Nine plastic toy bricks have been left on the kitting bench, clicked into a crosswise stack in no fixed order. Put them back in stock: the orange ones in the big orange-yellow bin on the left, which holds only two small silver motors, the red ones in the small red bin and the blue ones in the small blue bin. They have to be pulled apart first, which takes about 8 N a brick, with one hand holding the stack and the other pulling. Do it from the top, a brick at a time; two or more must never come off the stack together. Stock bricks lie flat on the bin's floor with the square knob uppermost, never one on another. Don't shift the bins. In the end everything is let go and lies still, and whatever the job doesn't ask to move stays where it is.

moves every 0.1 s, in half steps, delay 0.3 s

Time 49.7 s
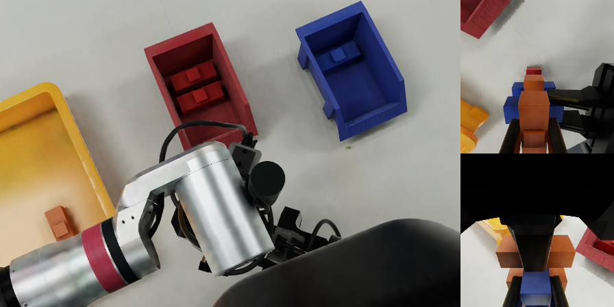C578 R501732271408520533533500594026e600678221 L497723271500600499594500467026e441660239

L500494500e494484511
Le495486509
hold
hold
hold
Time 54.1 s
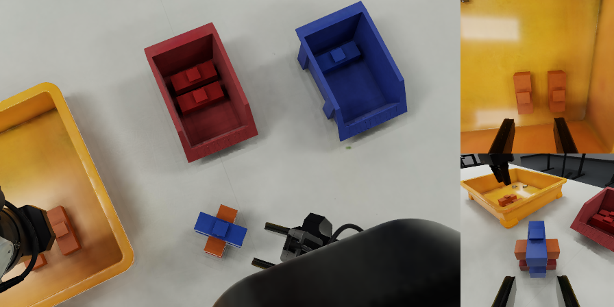C578 R510729267416545530534502594041e615668232 L431728267505599512593491537041e406645203

R477474509487494456500 L596502472554530488500e528538404
R471476508487496456500 L601502470555524491500
R467480509486496458500 L601500470555520495500
R463484507488496459500 L605506467555516497500
R465488512489500455500 L597514471554512504500
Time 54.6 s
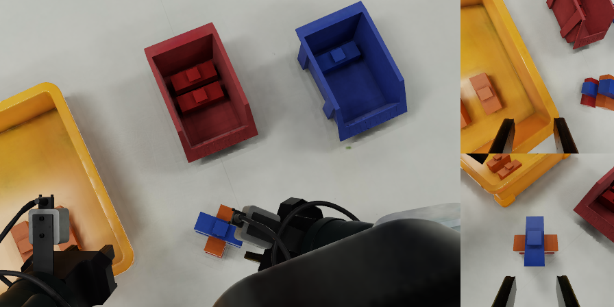C578 R508724269442580518533502594041e606663267 L456724263525579556596473495041e409647179

R465490508489500457500 L590532477552508505500
R464490510489500462500 L584544487552504505500
R471492508491500467500 L567552498543500506500
R476494506493500474500 L554552505535498505500
R484496502494500481500 L535538509524498505500
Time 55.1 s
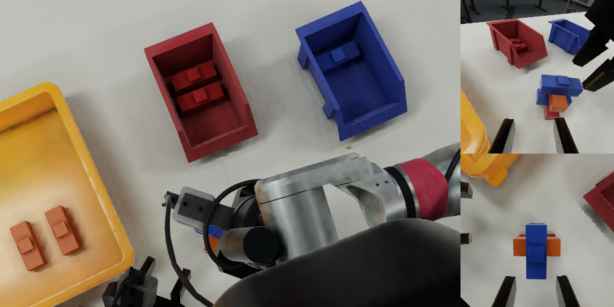C578 R502722270481598506533501594041e577664281 L482727258535541584594487468041e439665156

R489496502497500486500 L524526511516496502500
R493498502498500493500e476480512 L510510508508498501500
R496498500e491482514 L501502503
R500498504
hold
